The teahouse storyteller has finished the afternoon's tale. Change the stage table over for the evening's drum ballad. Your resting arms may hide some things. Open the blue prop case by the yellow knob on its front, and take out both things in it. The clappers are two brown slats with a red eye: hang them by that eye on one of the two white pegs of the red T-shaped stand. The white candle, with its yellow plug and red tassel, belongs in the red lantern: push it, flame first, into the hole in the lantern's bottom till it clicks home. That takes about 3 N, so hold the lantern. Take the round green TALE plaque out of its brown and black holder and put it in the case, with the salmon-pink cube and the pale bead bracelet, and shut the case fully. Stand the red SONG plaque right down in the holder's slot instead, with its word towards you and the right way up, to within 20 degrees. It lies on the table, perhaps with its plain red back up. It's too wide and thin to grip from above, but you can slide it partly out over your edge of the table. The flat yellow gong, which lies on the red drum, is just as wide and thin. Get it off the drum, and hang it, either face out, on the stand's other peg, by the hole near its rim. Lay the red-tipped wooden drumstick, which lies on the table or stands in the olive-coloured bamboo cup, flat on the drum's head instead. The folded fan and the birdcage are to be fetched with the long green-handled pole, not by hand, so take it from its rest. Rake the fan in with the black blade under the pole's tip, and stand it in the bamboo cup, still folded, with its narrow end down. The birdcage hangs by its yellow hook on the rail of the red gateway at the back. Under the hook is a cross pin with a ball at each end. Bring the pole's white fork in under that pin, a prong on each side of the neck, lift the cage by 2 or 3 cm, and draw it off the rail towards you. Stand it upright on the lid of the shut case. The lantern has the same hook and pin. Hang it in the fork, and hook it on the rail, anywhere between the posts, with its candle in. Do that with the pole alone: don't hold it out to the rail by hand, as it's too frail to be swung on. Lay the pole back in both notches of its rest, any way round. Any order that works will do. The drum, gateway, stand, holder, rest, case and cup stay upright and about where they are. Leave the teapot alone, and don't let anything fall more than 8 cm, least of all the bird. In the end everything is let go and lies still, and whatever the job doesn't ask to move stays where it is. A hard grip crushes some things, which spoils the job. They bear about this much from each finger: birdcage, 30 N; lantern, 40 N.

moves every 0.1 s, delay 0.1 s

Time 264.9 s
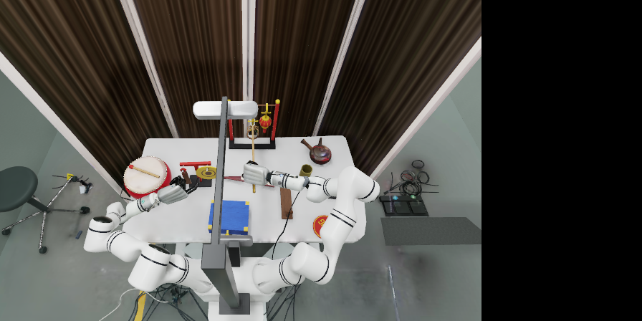C558 R508759392501587549400500502020e581675332 L438751381540531586589463472088e379718317

R500498499
hold
R500498501
hold
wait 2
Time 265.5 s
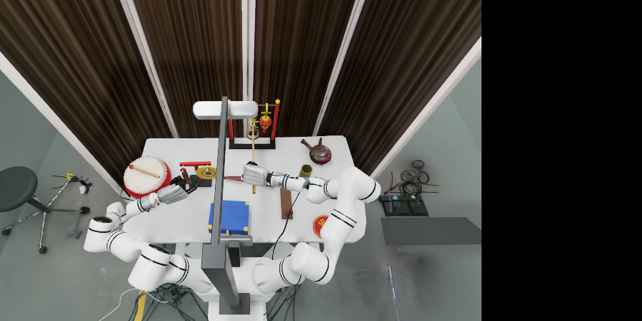C558 R508758391501587549400499502020e581675331 L438751381540531586589463472088e379718317

hold
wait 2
R507502487501496500490
R513505473501491500490
R513507477500492500490
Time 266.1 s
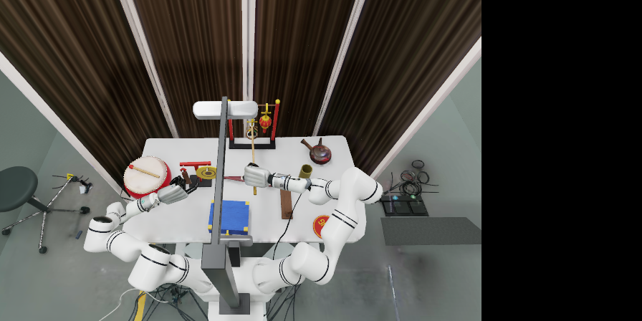C558 R510759386497587550400499496020e583674330 L438751381540531586589463472088e379718317

R512505478500492500490
R514505473500490500490
R513506478500492499490
R513505478500493500490
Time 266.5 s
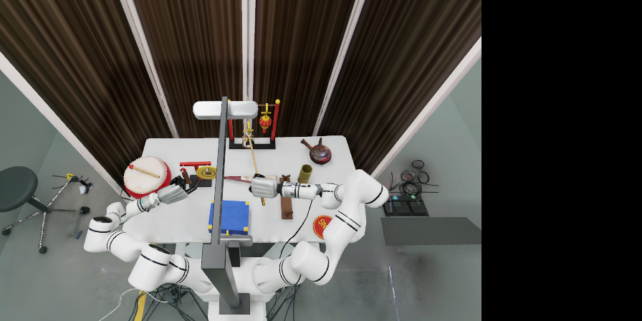C558 R515761377491587549401499484020e586675328 L438751381540531586589463472088e379718317

R514505472500490500490
R512506477499492499490
R512506478500492500490
R515506472500490500490
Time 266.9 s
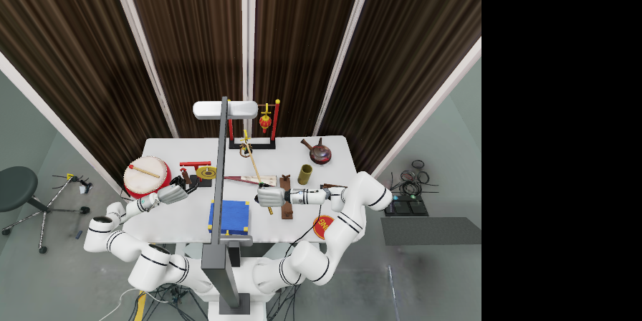C558 R519762367485586549404499472020e588675326 L438751381540531586589463472088e379718317

R513507476499493500490
R512505477499492500490
R514506472500490500490
R511506476499492500490
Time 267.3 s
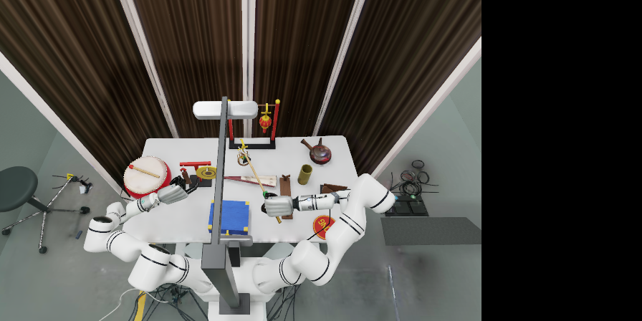C558 R525764356479586546409499459020e590677325 L438751381540531586589463472088e379718317

R511506476499492500490
R514506471500490500490
R512506476499492500490
R511505476499492500490
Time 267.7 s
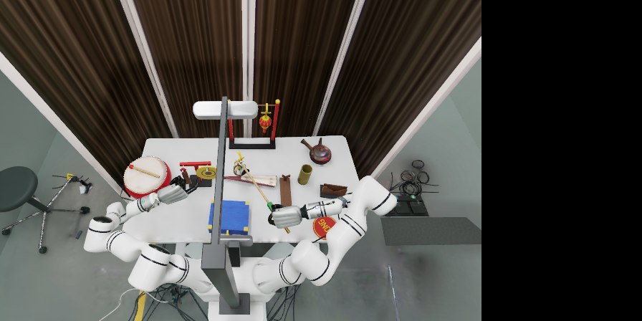C558 R530766347473586543414499449020e591679324 L438751381540531586589463472089e379718317

R514506471500490500490
R512506475499492500490
R511506476499492500490
R513506471499490500490
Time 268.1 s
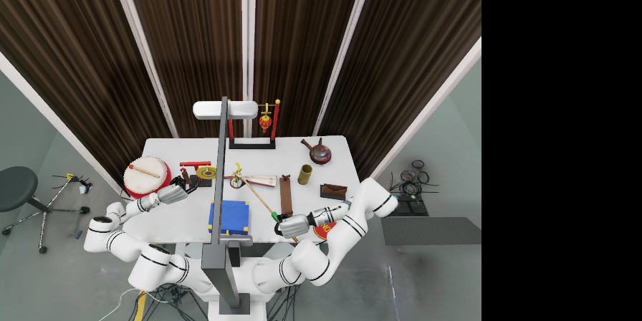C558 R534768337467585540421499438020e593681324 L438751381540531586589463472089e379718317

R512506475498492499490
R510504479499493500490
R510504479500493500490
R510505478499493500490
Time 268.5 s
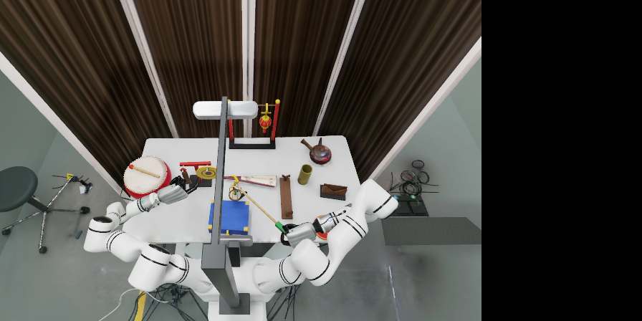C558 R539770328464586536429499430020e594683324 L438751381540531586589463472089e379718317

R508504483499495500490
R505507488499497500490
R503509493e495508510
R502509494499498500490e493508512
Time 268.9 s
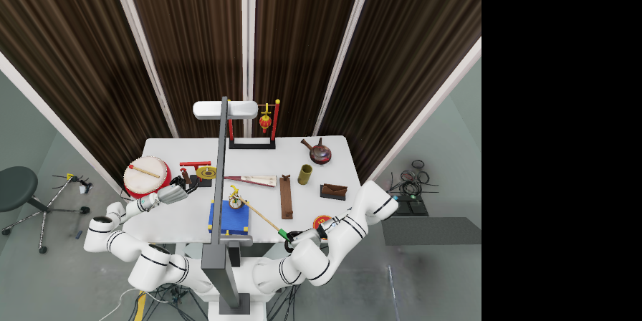C558 R541772323461585535432499426020e594685324 L438751381540531586589463472089e379718317

R501508495
R501507496
R502507496499499500490
R503507496
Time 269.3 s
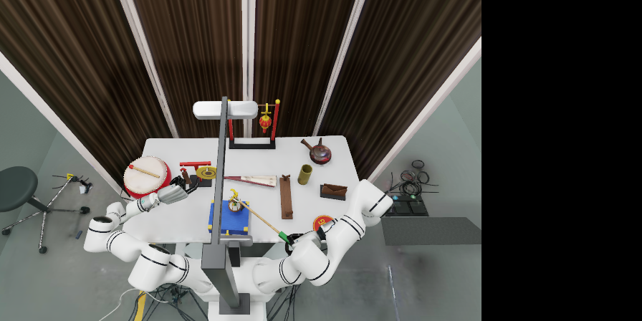C558 R542775322461586533434499425020e593687327 L438751381540531586589463472089e379718317

R502505496e494504507
R501502496e494502507
R500501498
hold
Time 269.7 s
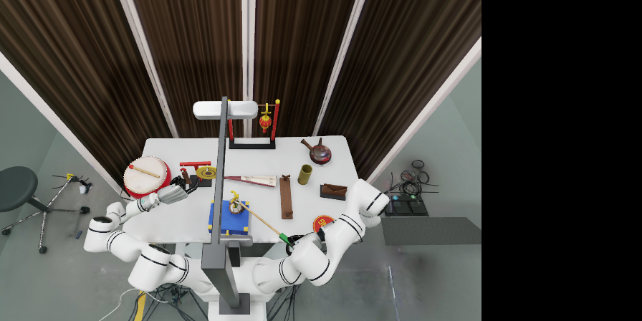C558 R542776321461586533434499425020e592689328 L438751381540531586589463472089e379718317

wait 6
R500506500500499499490
R500512500
R500514500
R499514499501500499490
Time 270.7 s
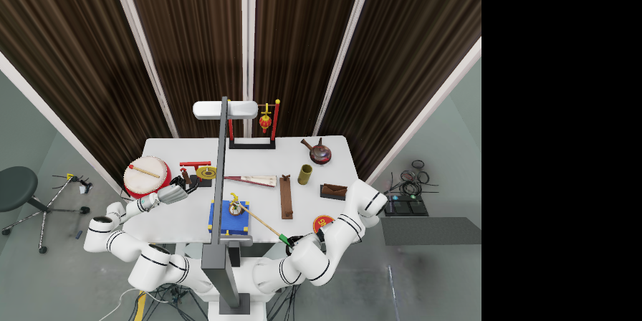C558 R543780321461587532435499424020e591692329 L438751381540531586589463472089e379718317

R499514500
R499514500e496512506
R500514499e496512506
R502513497499500499490
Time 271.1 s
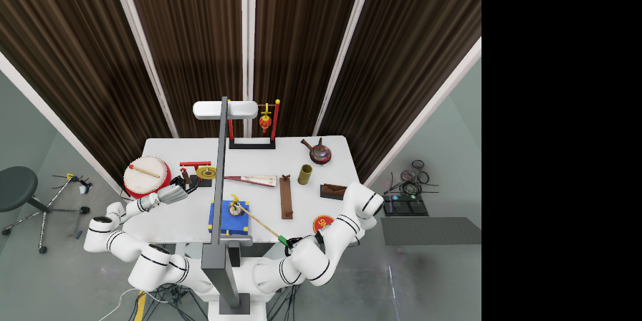C558 R542786321462586533435500424020e591696330 L438751381540531586589463472089e379718317

R506507494
R510503491
R514501488
R514500488
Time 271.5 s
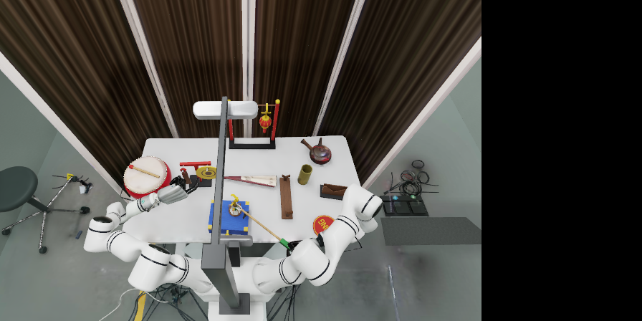C558 R545787318462586533435500424020e592699330 L438751381540531586589463472089e379718317

R511500491
R509500493
R509500493e499502501
R508501493e498502502
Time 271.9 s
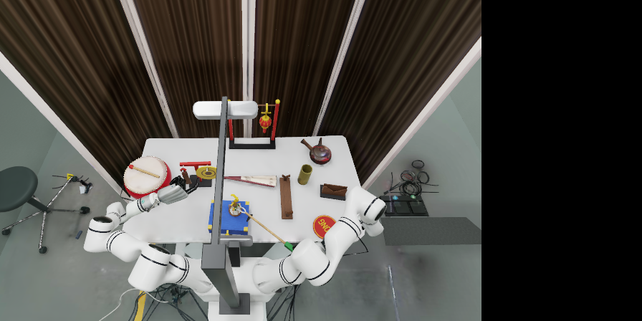C558 R550787315462586533435501424020e594700328 L438751381540531586589463472089e379718317

R506501494
R505500495
R506500494
R507500494
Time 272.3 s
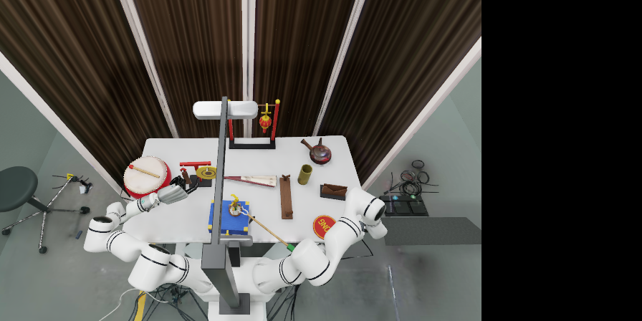C558 R551787313462587533435500424020e594700328 L438751381540531586589463472089e379718317

R505500496
R502500498
hold
hold
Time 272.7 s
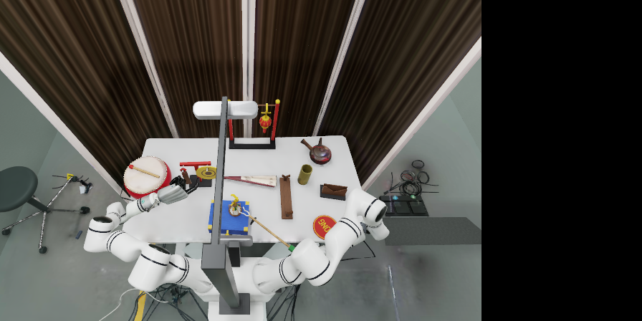C558 R552787312462587533435500424020e595700327 L438751381540531586589463472089e379718317

R508493501500502499490
R514485502500504499490
R509493515500508500490
R502505529500511500490
R497508533500512500490
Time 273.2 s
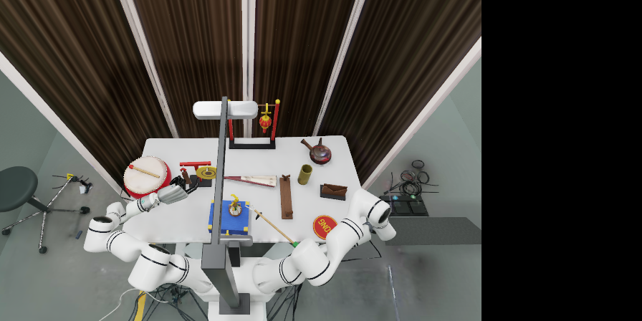C558 R556785318467587536427501432020e596699326 L438751381540531586589463472089e379718317

R496508532500511501490
R497509533501511501490
R496509533501511500490
R496509533500511500490
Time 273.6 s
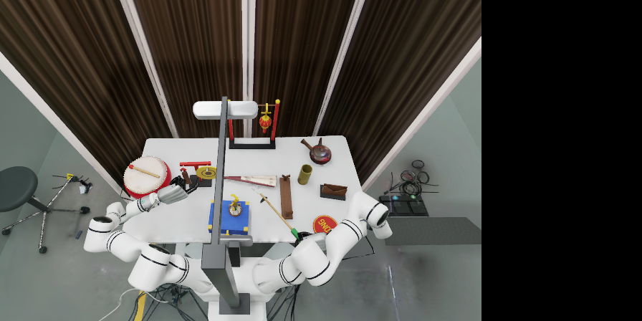C558 R555789332473587541417501445020e596703326 L438751381540531586589463472089e379718317

R497509535500511500490
R497509534501511500490
R497509534501511500490
R497510534500512500490
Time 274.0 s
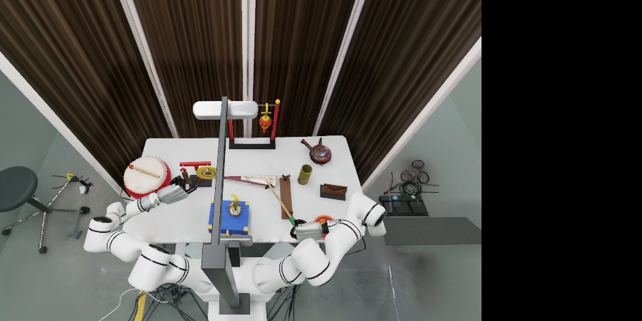C558 R554793346480587545409501459020e595706326 L438751381540531586589463472089e379718317

R497509534500511500490
R497509534500511500490
R496509536501511500490
R496509534501511500490
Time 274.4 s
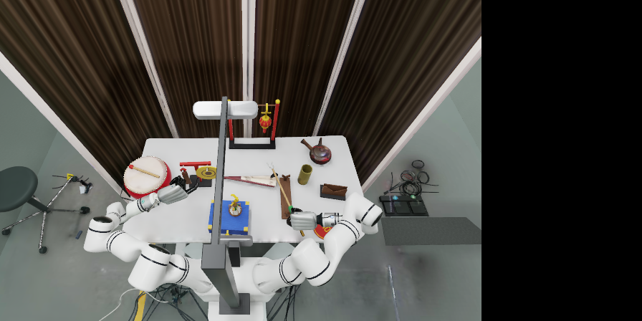C558 R553796360488587547403501474020e594709327 L438751381540531586589463472089e379718317

R496509534501511500490
R496509535500512501490
R496509535500511501490
R497511534500511500490
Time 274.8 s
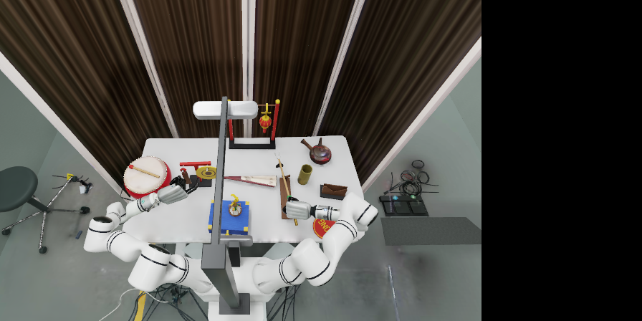C558 R552800374496587549400500490020e592712329 L438751381540531586589463472089e379718317

R497512531500511500490
R496510527500510500490
R497507518500506500490
R498509509
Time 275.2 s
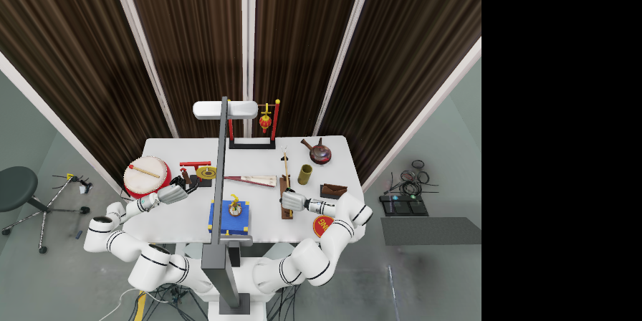C558 R551804384502587549400501503020e590717330 L438751381540531586589463472089e379718317

R499513504
R499514502
R499507502
R499506501
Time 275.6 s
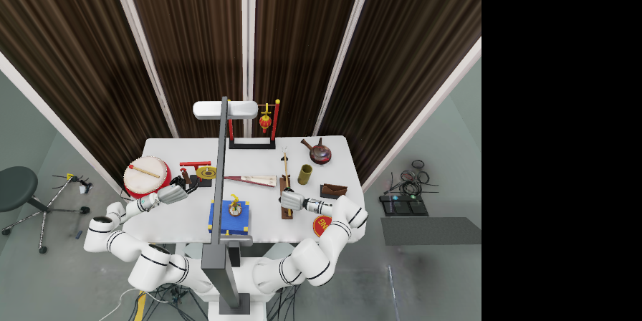C558 R551809385503587549400501503020e588721329 L438751381540531586589463472089e379718317

R499507500
R499508499
R500507500
R500507500
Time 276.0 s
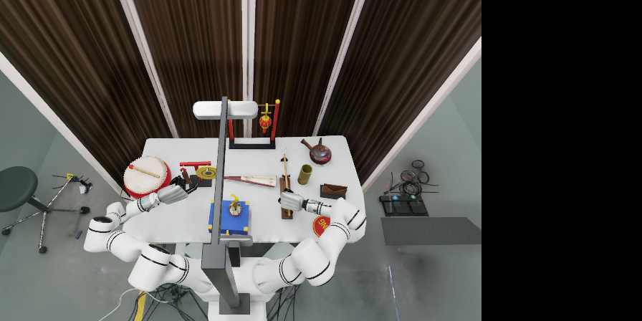C558 R551812386503587549400501504020e587725329 L438751381540531586589463472089e379718317

R499507499
R499505499500500500540
R500502499500500500540
R500500500500500500534
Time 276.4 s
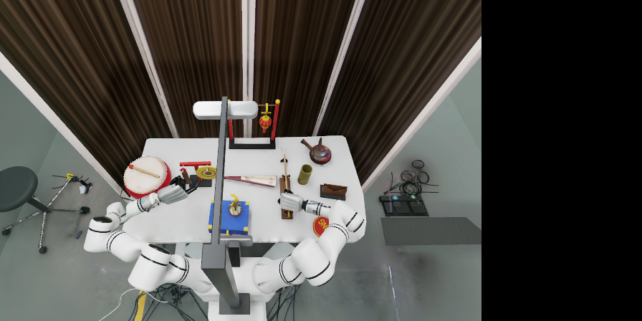C558 R551813386502587549400501503044e587727328 L438751381540531586589463472089e379718317

R500501500500501500517
R500501500500501500509
hold
hold
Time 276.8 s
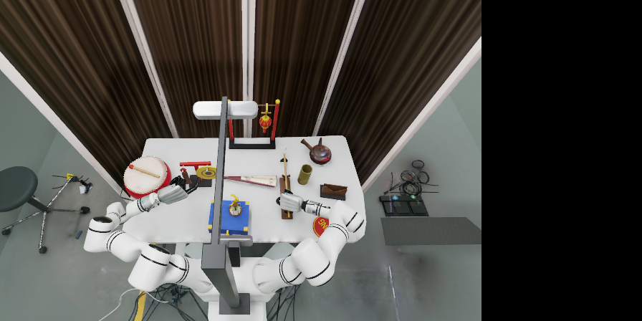C558 R551813386503587549400501504057e588724328 L438751381540531586589463472089e379718317

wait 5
R500484491
R500469482
R511471484497502501500
R519482486495505501500
R519493488492509502500
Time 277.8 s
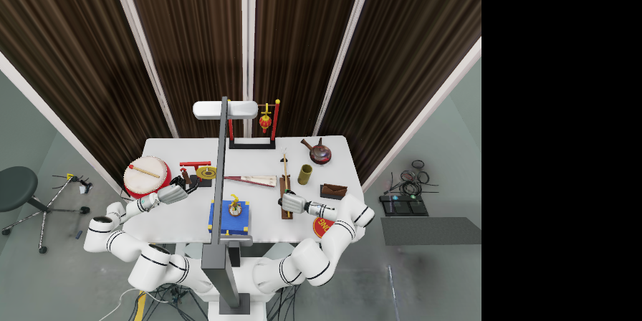C558 R553803379503589546400499508057e592714328 L438751381540531586589463472089e379718317

R517499492488513503500
R518502495487514503496
R519503495488514503500
R520505494488514503500
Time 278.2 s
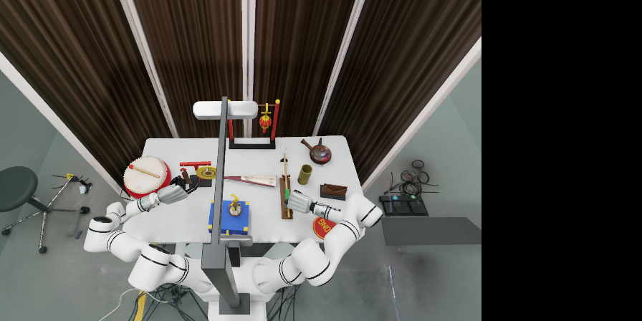C558 R560804376505596529404497528057e595708326 L438751381540531586589463472089e379718317

R522507494487514503500
R524508494487514503500
R524508494488514503500
R523508494488514503500
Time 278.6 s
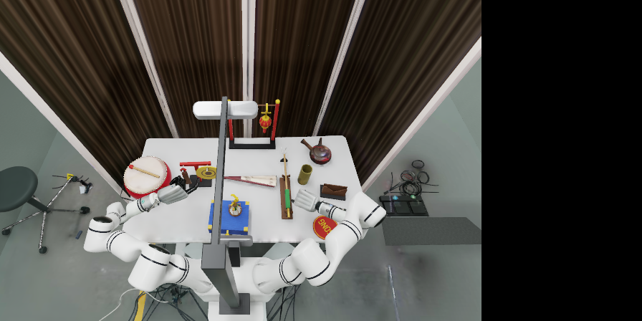C558 R569806374503600509412499548057e596705325 L438751381540531586589463472089e379718317

R523507494487514503500
R524507494487514503495
R524507496488513503495
R523507496488513503500
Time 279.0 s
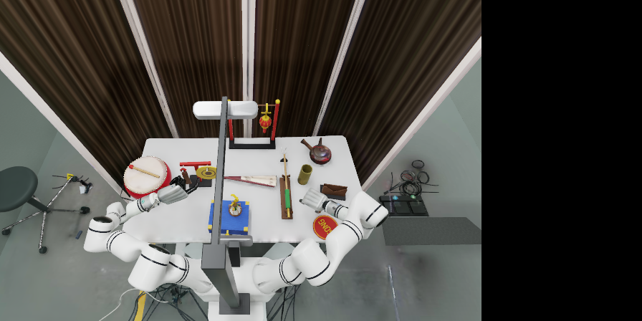C558 R579809371496599489424504565055e596704325 L438751381540531586589463472089e379718317

R523507495488513503500
R523507495488513503500
R524508495488513502500
R522508495488513502500
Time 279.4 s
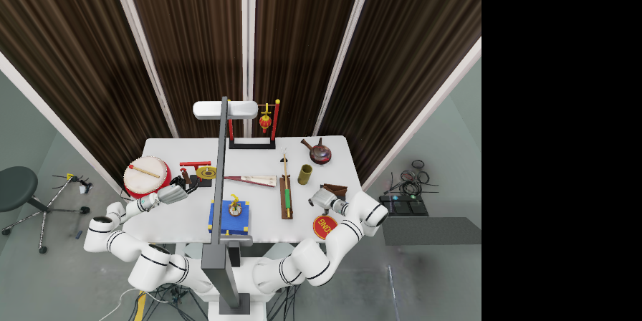C558 R588812369486595473439514578055e596704325 L438751381540531586589463472089e379718317

R522508495487513503500
R521508495488512503500
R518508495490509501500
R513507495492507501500
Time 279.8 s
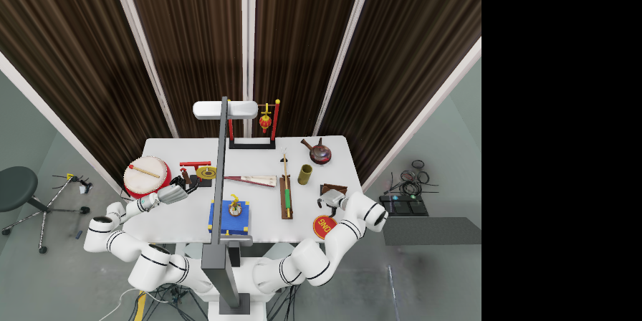C558 R596815367474588461454525585055e595706326 L438751381540531586589463472089e379718317

R507509496496503501500
R503510497498501500500
R501510496
R502508498498501500500
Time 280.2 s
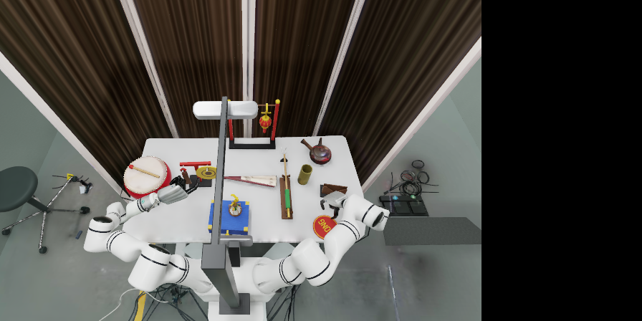C558 R599818367472587458458528586055e595710326 L438751381540531586589463472089e379718317

R502508497
R502509497498500500500
R501508497
R500505497
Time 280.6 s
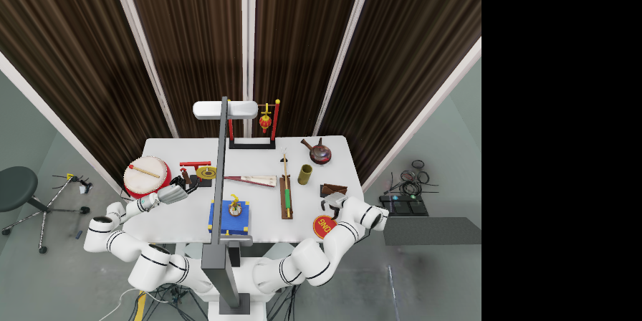C558 R600821367472586457459529586055e594713326 L438751381540531586589463472089e379718317

R499502498
R500501498
R500501498
R499501498
R499501498
hold
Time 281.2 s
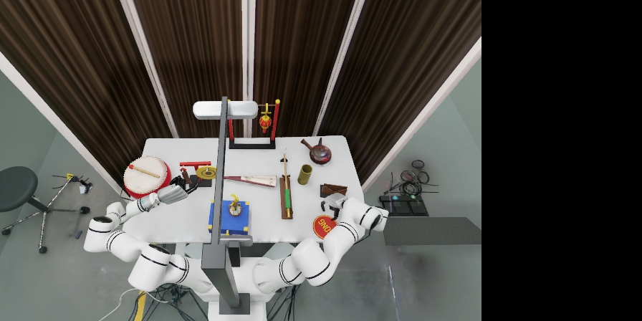C558 R600821366472586457459530586055e594714326 L438751381540531586589463472089e379718317

hold
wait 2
R500502500
R500505500
R500506500
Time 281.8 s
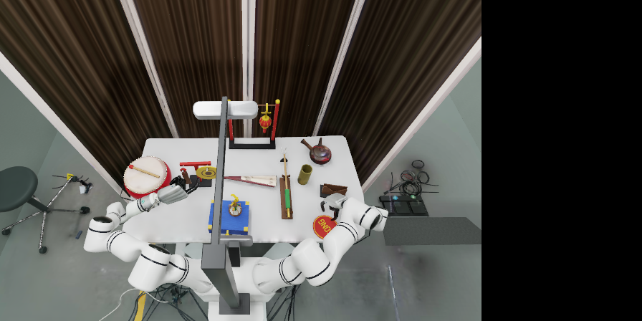C558 R600822366472586457458530586055e594714325 L438751381540531586589463472089e379718317

R500506499
R500506499500501500500
R500506499
R500500500
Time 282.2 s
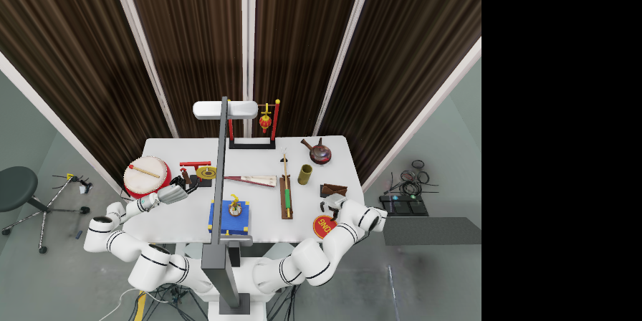C558 R599823367471586457458529586053e594716325 L438751381540531586589463472089e379718317

R500500500
R500500500
R501499500
R501498500
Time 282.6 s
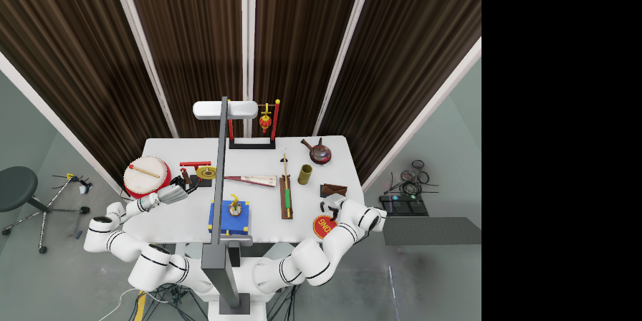C558 R599823367471585457459530586053e594716325 L438751381540531586589463472089e379718317

R501498500
hold
hold
hold
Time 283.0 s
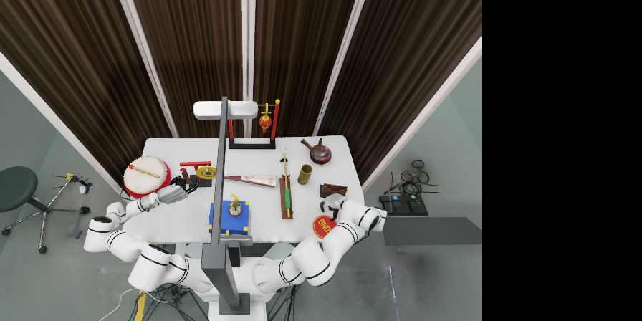C558 R599823366471585457459530586053e594715325 L438751381540531586589463472089e379718317

R501499495
R502499490
R502499487
R501500485
R500500484
